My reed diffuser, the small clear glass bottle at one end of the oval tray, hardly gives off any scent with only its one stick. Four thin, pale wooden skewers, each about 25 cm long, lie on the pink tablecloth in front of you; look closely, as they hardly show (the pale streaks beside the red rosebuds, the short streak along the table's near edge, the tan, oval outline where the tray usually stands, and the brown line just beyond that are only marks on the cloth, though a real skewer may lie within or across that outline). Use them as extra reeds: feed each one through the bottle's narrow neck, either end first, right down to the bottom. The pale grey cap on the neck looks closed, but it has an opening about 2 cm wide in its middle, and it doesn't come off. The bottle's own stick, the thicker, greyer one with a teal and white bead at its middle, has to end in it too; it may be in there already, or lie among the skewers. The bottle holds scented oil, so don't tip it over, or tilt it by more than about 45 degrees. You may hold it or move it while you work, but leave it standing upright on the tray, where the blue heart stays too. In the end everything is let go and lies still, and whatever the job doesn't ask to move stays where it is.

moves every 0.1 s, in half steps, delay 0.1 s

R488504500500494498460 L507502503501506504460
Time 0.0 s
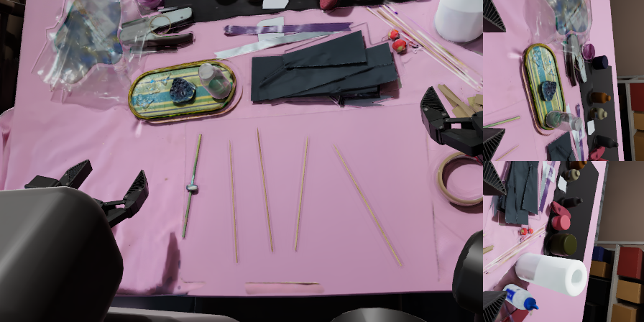C570 R537660312486561578598497519108e524643189 L393690297517557581597503478109e363620170

R476506501499488494460 L513504504501512506460
R462516499498476488460 L519506507502524512460
R451522499500468484460 L521508507502532516460e433500538
R445532496497466482460 L526508510503536518460e430502546
R439536495497464482465e558460480 L530510512503536518466
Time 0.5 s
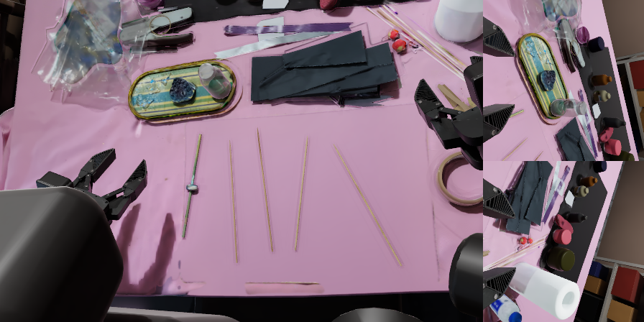C570 R528662313477562575591486539051e530639186 L398692299528558577589514457048e354621176

R437538495497464482477e561460489 L532512514505536518480
R441540494497464482490 L532514514505536518492
R441540496498464484500 L530514512503536520500
R443542496497464482500 L528514512503536520500
R443542496497464482500 L526512510503536518500
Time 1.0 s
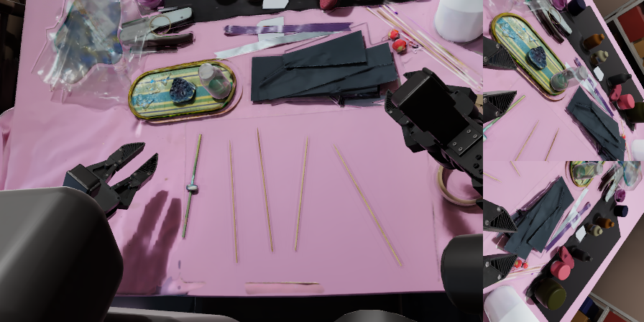C570 R513671313465567565571473565028e544631187 L405695302541562567567529432028e341622190

R441542496499464482500 L524514511503536518500
R443542498500464484500 L522514511505534518500
R443542498500464484500 L520514509505534518500
R447542499499464482500 L519514507503536518500
R445542500499464482500 L518514510505536520500
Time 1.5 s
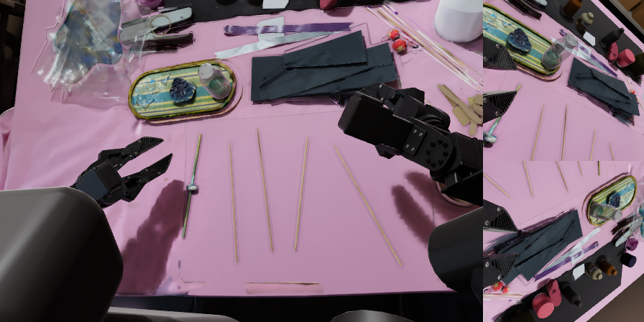C570 R499682312457573553542465583028e555627197 L411699303550568554537539416028e332622206

R450542501499464482500 L516512510505536520500
R450542501499464482500 L515514508503536518500
R456538502499464482500 L512512510505536518500
R458536502500464484500 L511514508505536518500
R464534503502464484500 L509512507505534518500
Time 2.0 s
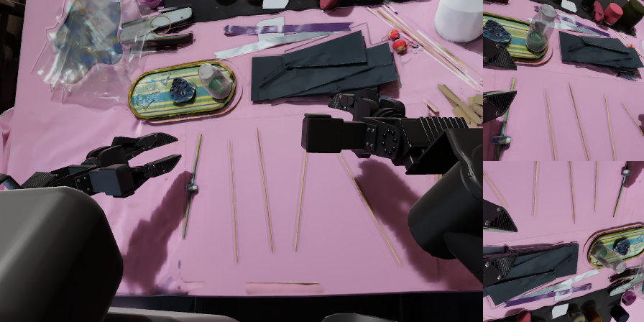C570 R487692312455581538508461592028e559626212 L415702304554575538500545411028e328622220

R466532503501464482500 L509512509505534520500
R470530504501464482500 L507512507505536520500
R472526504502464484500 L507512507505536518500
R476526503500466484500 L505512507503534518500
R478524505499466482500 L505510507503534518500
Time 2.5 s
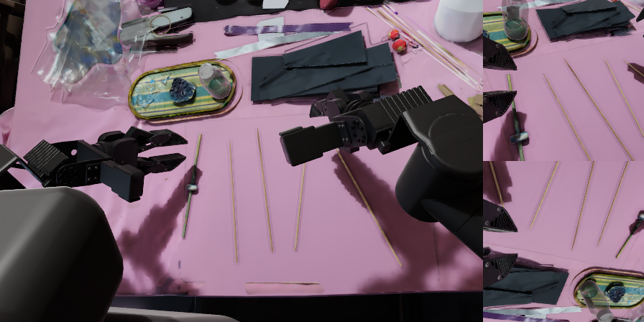C570 R480701311459589523469463588028e557629226 L417706305549584522461544419028e329623231

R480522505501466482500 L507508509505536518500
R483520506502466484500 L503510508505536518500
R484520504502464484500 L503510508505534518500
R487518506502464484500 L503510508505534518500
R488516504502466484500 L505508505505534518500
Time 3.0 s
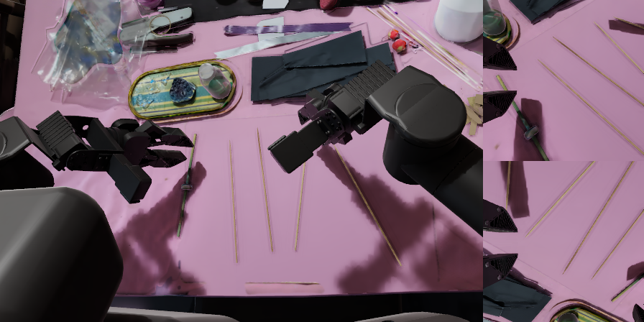C570 R477706311467594512440469574028e553630237 L417709305541590511434538436028e332626240

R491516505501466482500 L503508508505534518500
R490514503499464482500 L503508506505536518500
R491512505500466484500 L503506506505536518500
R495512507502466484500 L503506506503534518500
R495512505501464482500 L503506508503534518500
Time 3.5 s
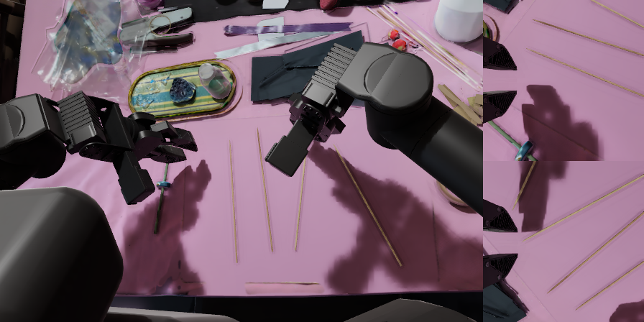C570 R475710311480598504416481551028e548631248 L418711305528596502412527462028e337628250

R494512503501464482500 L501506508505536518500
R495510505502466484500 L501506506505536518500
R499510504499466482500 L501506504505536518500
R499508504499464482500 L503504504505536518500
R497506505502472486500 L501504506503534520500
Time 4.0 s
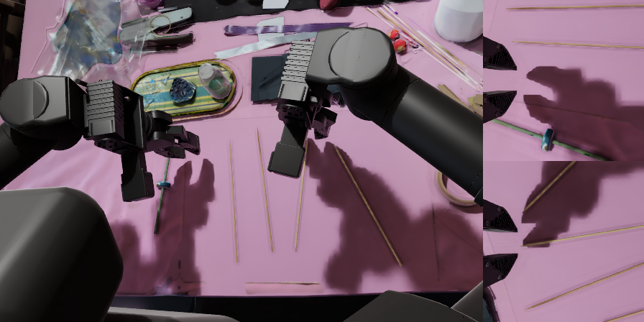C570 R474713311495600500403495522028e541630258 L417713305512599499401512494028e344630260

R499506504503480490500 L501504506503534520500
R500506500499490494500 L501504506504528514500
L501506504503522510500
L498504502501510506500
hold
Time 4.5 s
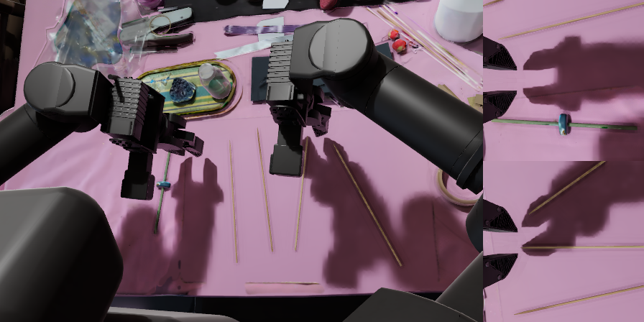C570 R475714312500600500401500514028e538629262 L418714305501600500401501515028e350630266

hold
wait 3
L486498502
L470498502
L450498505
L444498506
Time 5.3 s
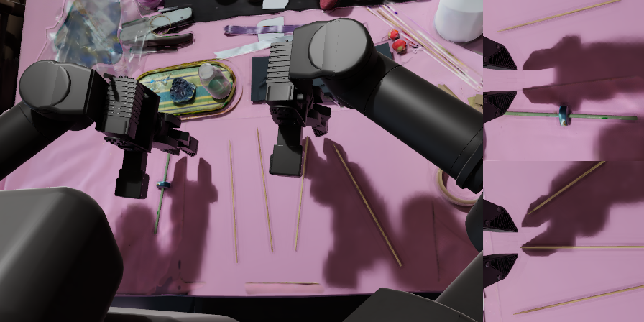C570 R475714312500600500401500513028e538629262 L412714306500600499401500515028e347628266

L444506506
L454512503500502500500
L465514499
L482520499
L494524499
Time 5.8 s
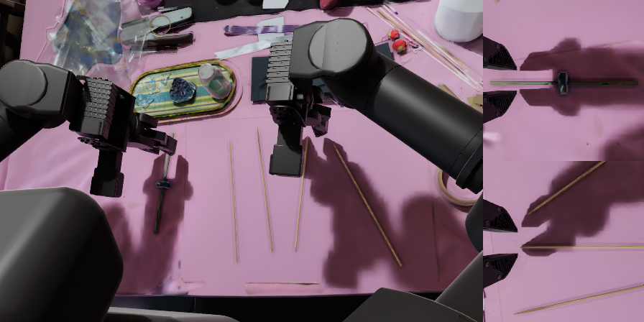C570 R475714312500600500401500513028e538629262 L402716308500600500401500516028e343625264

L499524496
L499520494
L499512494
L499512494
L501514496
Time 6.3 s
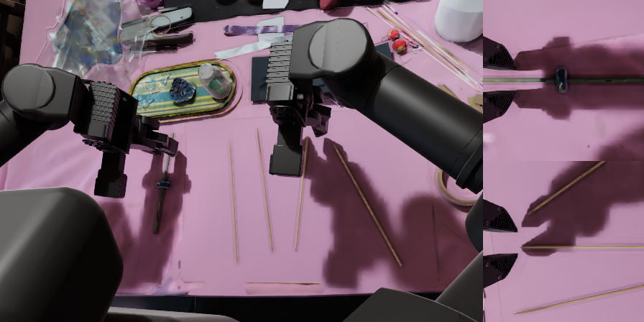C570 R475714312500600500401500513028e538629262 L402720308500600500401500516028e344626264

L501518494
L501514496
L501510494
L499506496498500500472
L499504496498500500472
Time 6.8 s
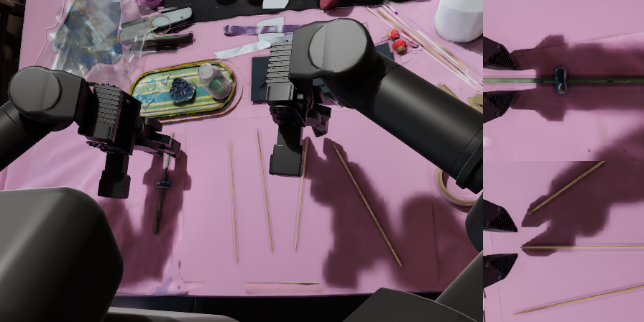C570 R475714312500600500401500513028e538629262 L402723308500600500401500516019e344627264

L501502496500500500482
L503502495
L503502495
L501502496
L501502496
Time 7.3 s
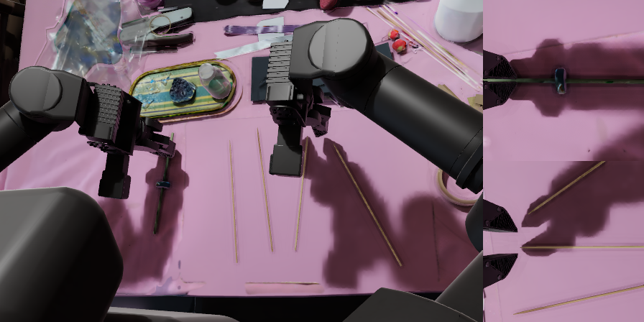C570 R475714312500600500401500513028e538629262 L402722308500600500401500516005e343626263

L501502496
L499502496
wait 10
L502478500504502499496
L504454501508502499496
L512418516522504495496
L518396526531506492496
L525388533537506489496
L530390538539506488496
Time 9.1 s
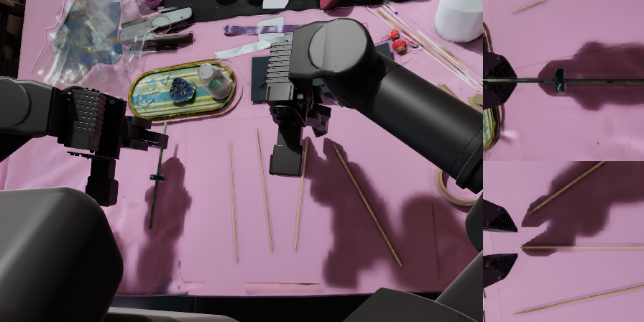C570 R475714312500600500401500513028e538629262 L405703311505598519402502519005e336622259

L534394544539508490496
L537398549539508490496
L542406555539506488496
L542412555539506488496
L542418555539506488496
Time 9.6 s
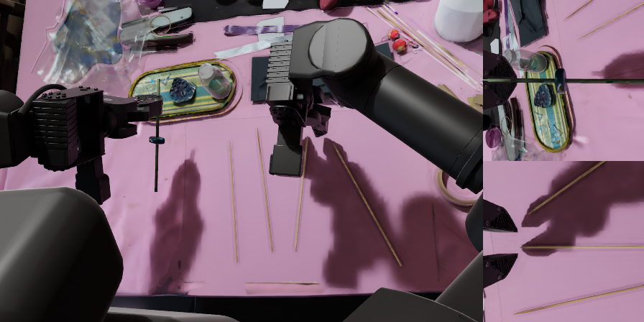C570 R475714312500600500401500513028e538629262 L415679324516585550404503526005e331618256

L542422557539506488496
L542432555537508491496
L542436551537508491496
L539444547537506489496
L538450541537506489496
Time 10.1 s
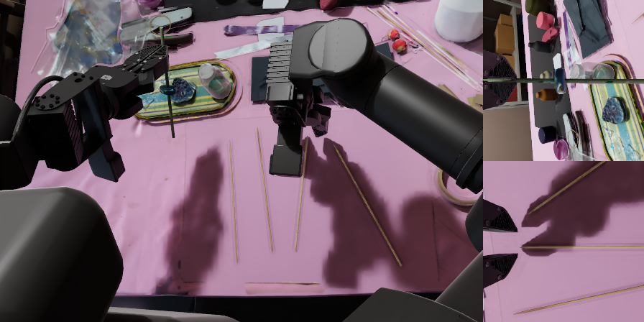C570 R475714312500600500401500513028e538629262 L426662338527560575406501533005e332620254

L535460533537506489496
L532464528537506489496
L525474517535506489496
L520480511535506491496
L512490500529506492496
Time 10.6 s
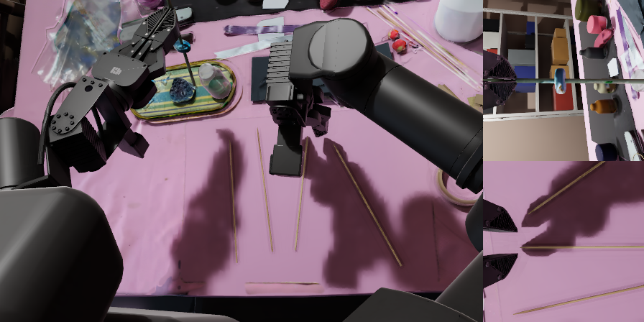C570 R475714312500600500401500513028e538629262 L433651345537527589408497539005e334625249

L507496495525504492496
L501500496520502495496
L502504498512500496496
hold
hold
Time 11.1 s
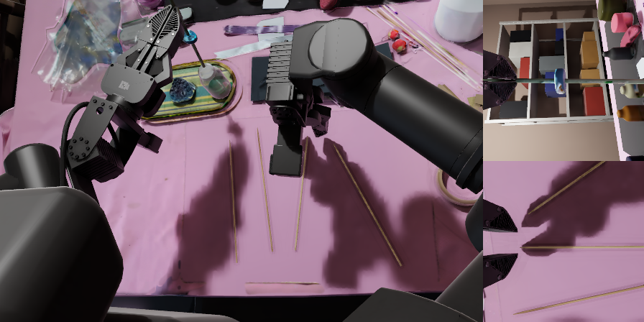C570 R475714312500600500401500513028e538629262 L435650344540512591409496541005e335628245

L497498505
L497496505
L499496504
L498498502
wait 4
R497510494 L496506503
R494520487502500502500 L494516503
R496532484 L496528499
R498538486 L499536494
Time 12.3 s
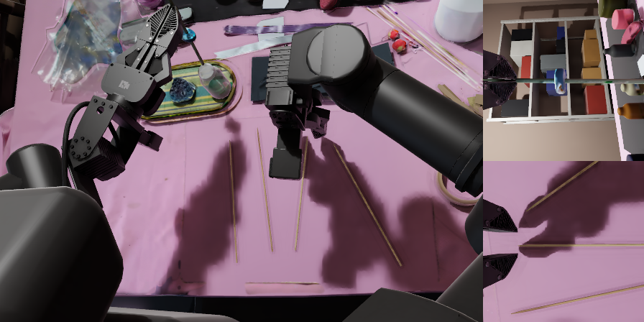C570 R474717310499600501401499513028e537630262 L434652345539511591408495540005e335629244

R501532494 L499548492
R499526496 L499556490
R502516498 L497568490
R501512496 L496574488
R499506496500498500472 L494572489
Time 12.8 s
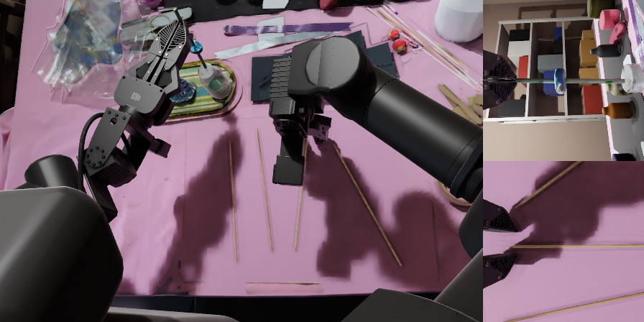C570 R474722310499600501401499514028e536631261 L433664344539510591409495540005e338632242

R499504496500498500472 L494568489
R500502498500500500481 L497550492
R502504498 L499538492
R502504498 L501520494498502500514
R502504498 L503514493498502500513
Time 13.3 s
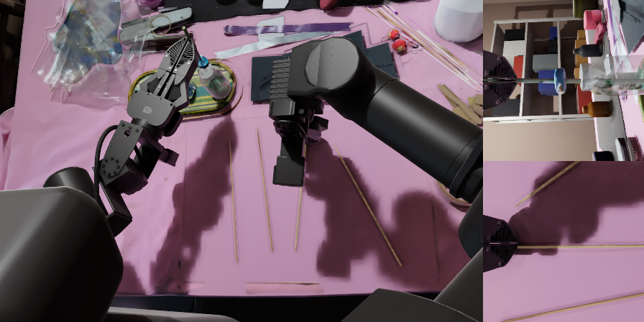C570 R473722310499600501401499513002e537631261 L432674343540511591409495540006e341635239

R498482500502498500500 L501506494498500500510
R492460503504496501499 L501502492
R482438513513494506499 L494494483
R475428520519490507499 L484486476498504500500
R474432516519490505499 L482486474
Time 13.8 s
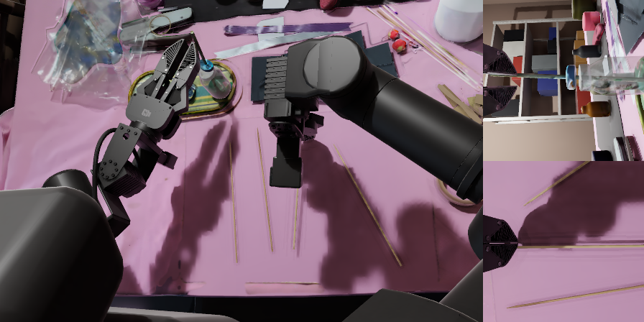C570 R471712311497600509400496508002e539630260 L430673341540512591409495541016e338633238

R472434518519490505499 L468482472500506498500
R471432522521488507499 L455482466500508498500
R471432524521488507499 L445486465498508502500
R468430529521488507499 L445488469498510500528
R466432531521488507499 L441490472498512500528
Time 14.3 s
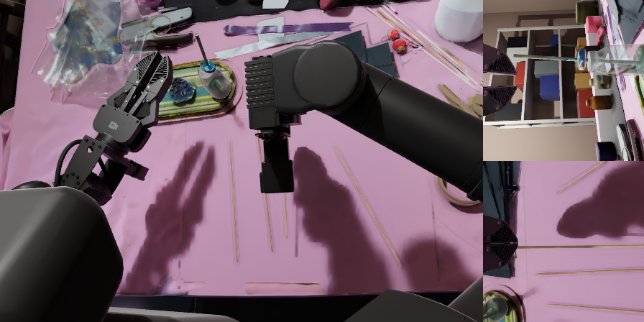C570 R463697315490596525400491496002e542628260 L419668334546511588412496547023e328622235

R466432531523488507499 L438494474498510500520
R466434531523488507499 L434498477498510500507
R464434533523486509499 L434502477498512502500
R464436533521486509499 L434502479498510502500
R464438533523488507499 L439502482498510502500
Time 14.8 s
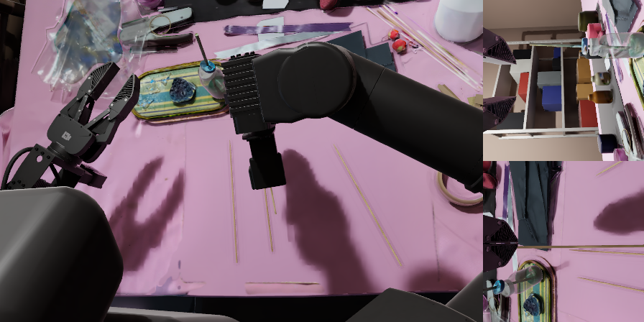C570 R454680324480588543403487482002e542626262 L402665329556511582418496557043e320607233

R461436536525486507499 L443504484498510502500
R462442530521486507499 L448504487498508502500
R464442533523488507499 L462506487
R461440536525486509499 L472504490500504500500
R465448527521486507499 L483504492
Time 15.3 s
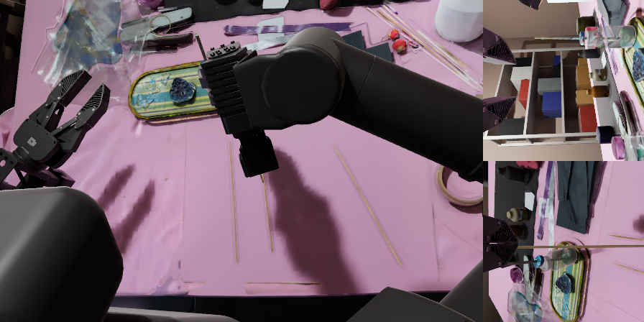C570 R445669331470578555406486468002e541624265 L392665326560511579421496561043e318601233

R468450529521486507499 L489506495
R460444532527484508499 L497506496
R471456524521490507499 L499504496
R471458520521488507499 L499504496
R463450527528484510499 L499504496
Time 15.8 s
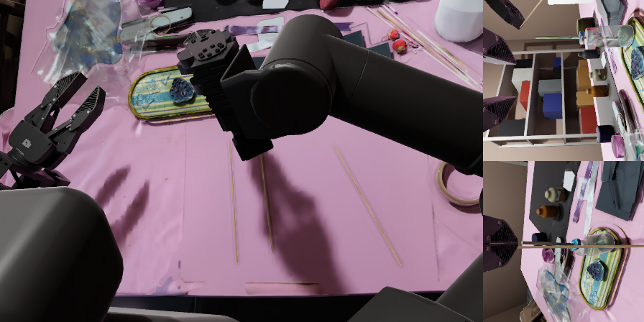C570 R437658337458564565411488455002e541623266 L391665326560511579421495561043e317600233

R463446523532482510499 L499504496
R468452517532482510499
R471458508530480510499
R476468501527482508499
R488484498517490504499
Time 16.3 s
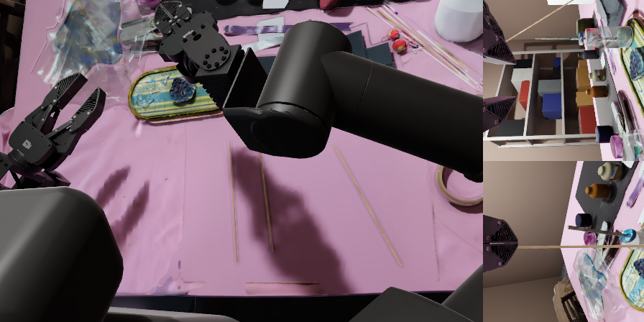C570 R429645343442539572421496439002e544623264 L391665326561512579421496561043e317600233

R489486492515490504499
R489478492519488507499
R490484489517488506499
R495496493508494503499
R497494492508494503499
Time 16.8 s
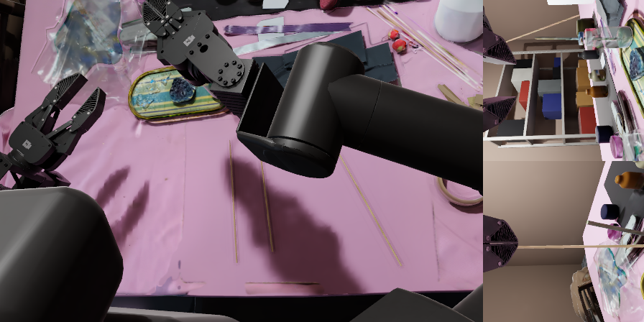C570 R426642341435527571426502432002e547623261 L391665326561512579421496561043e317600233

R499492490510492503499
R500492488510494503499
R498492488511494505499
R495492491508494503499
R497496494506496501499
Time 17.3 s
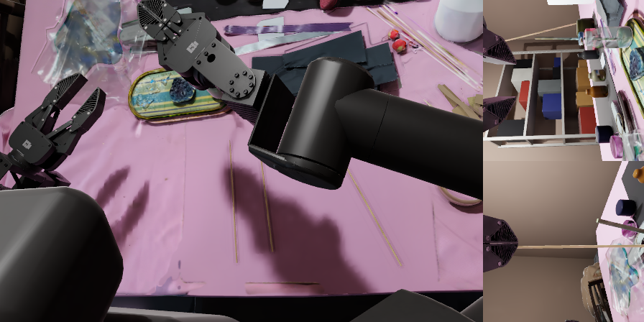C570 R426640339430519569430506428002e549623258 L391666326561512579421496561043e317600233

R498494498
hold
hold
hold
R495498505503500504499
R487496510505498507499
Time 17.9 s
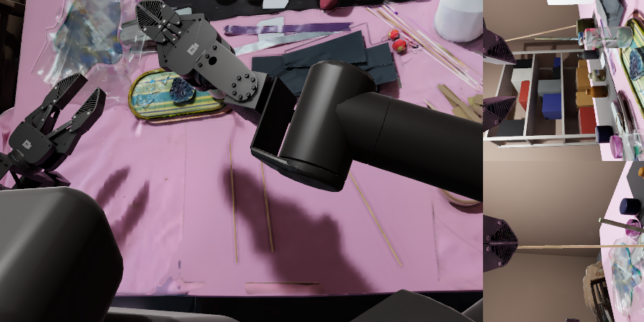C570 R425638339430516569431508428002e548624258 L391666326561512579421496561043e317600233

R483502508505498507499
R485504508505500507499
R490512503
R496520501
R500528500
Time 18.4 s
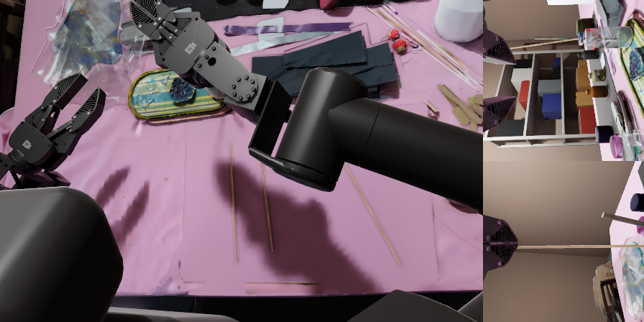C570 R423640341429510569431507428002e546627257 L391666326561512579421496561043e317600233

R500532498
R504544497
R504552497
R506562497
R505564495
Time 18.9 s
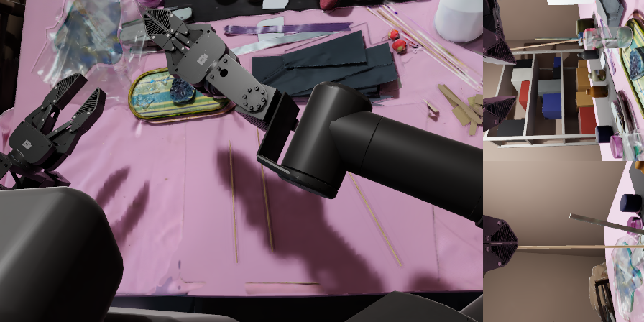C570 R424651341428509569431507428002e544630254 L391666326561512579421496561043e317600233

R506560497
R506556497
R504542497
R502532498
R500514498500500500516
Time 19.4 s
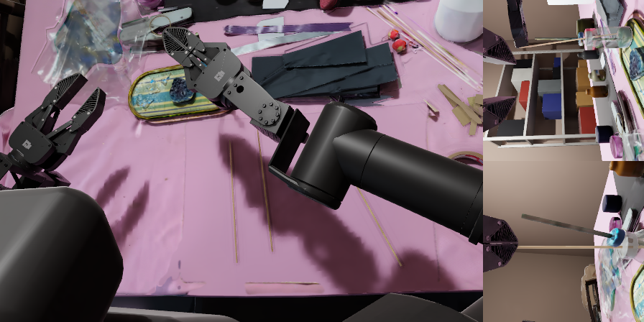C570 R425663340429510569431507428002e542633251 L391666326561512579421496561043e317600233

R500506500500500500516
R500500498500500502513
R500498498500500500505
R508486485494502499500
R519472475489504495500
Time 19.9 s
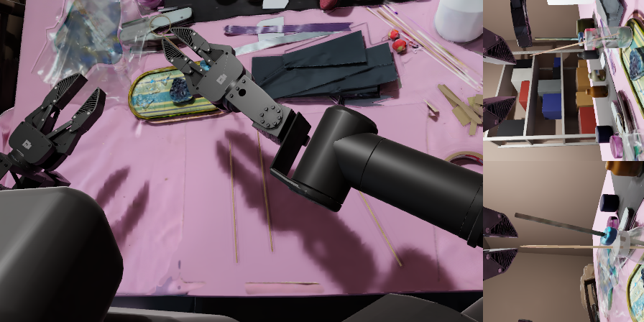C570 R426663338429513570430505428016e545632250 L391666326561512579421496561043e317600233

R528476458483508492500
R533488445479512491500
R523494450483508492500
R517516451483508492500
R517534451479510491500
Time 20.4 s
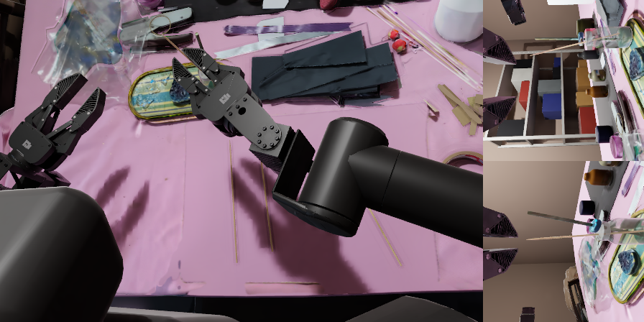C570 R433663327437529572425500434016e551629247 L391666326561512579421496561043e317600233

R511534452479508493500
R509540462481508493511
R507554465479510491511
R504550469479510493509
R498550472479510493500
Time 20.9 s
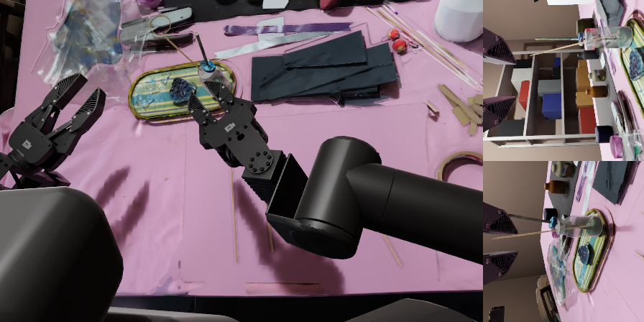C570 R435676317446548569419493442025e550631245 L391666326561512579421496561043e317600233

R499560476476510489500
R497550482481508493500
R497548490479510491500
R498562488472514488500
R493558491470516488500
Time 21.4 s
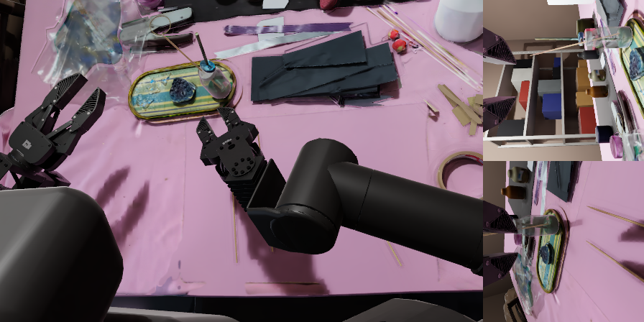C570 R436691311458567561413489452026e542636246 L391666326561512579421496561043e317600233

R493552495470516488500
R492544499470514488500
R495538505470514488500
R497532507470516488500
R497528507470516486500
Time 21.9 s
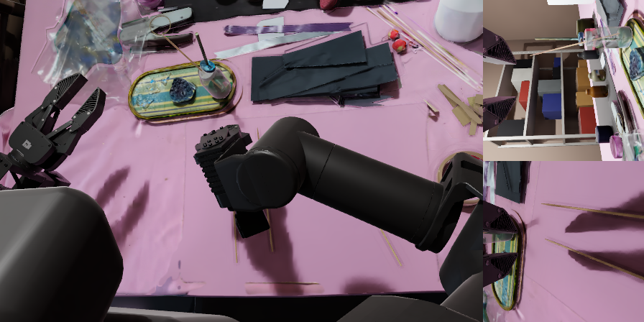C570 R435704308475587543406488468026e529641252 L391666326561512579421496561043e317600233

R495524507472514486500
R495520509472514488500
R497510508483510494500
R497506510483510492500
R500512502476510489500
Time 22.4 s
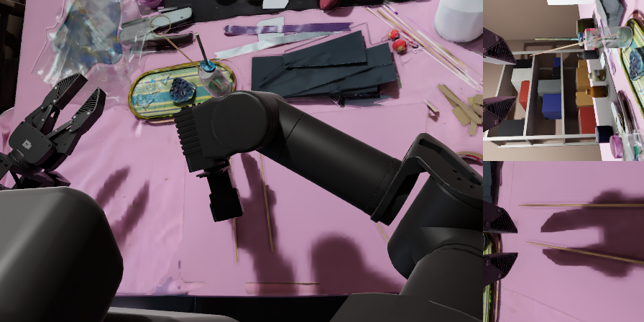C570 R435711308489597521402493482026e516640260 L391666326561512579421496561043e317600233

R495504509485508494500e475484534
R499506508485510492500e479480535
R501510504478510489500
R497506507481508493500
R499504506485506494500
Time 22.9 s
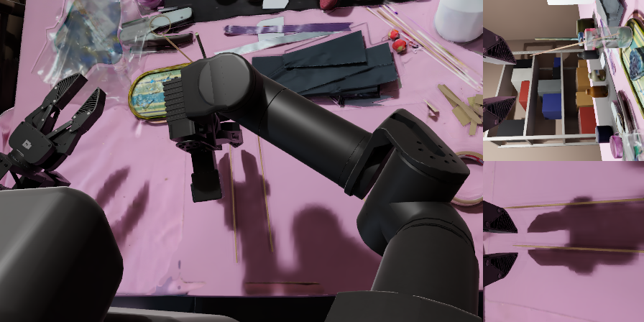C570 R434713308496600506401497490026e509637266 L391666326561512579421496561043e317600233

R501508504487508492500
R497502507493504497500e489480524
R497498505e503484518
R505496507
R500498502
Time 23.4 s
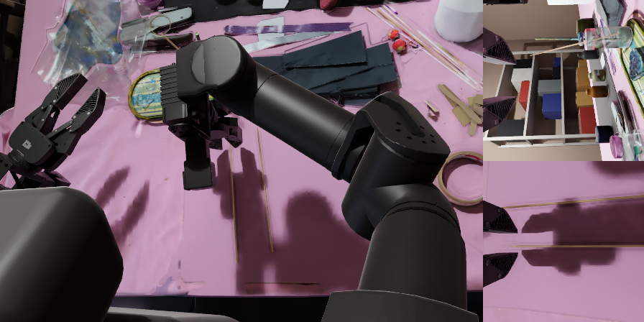C570 R435715308499600500400499493026e506635270 L391666326561512579421496561043e317600233

R498496502
R498496502
hold
hold
hold
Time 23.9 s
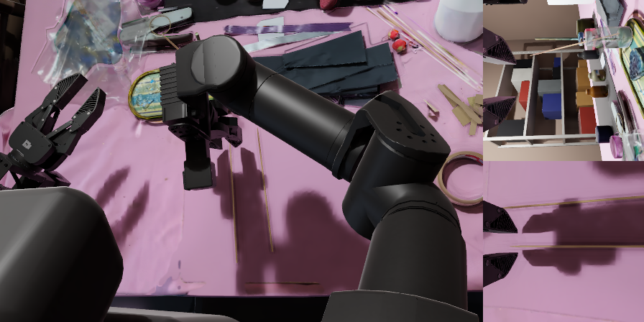C570 R435714308499600501400499493026e506635270 L391666326561512579421496561043e317600233

R499510496500502498500
R501522492
R501534490
R501538492e495494507
R501530496e495490511
R504520501
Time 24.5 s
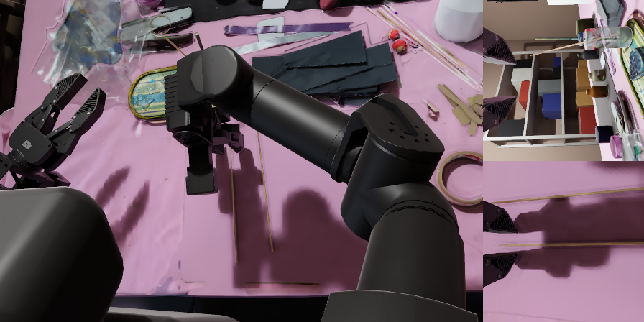C570 R434721307499600500400499494026e505635270 L391666326561512579421496561043e317600233

R504514501
R500510500
R500506500500500498474
R500502500500500498474
R504504499500500498482
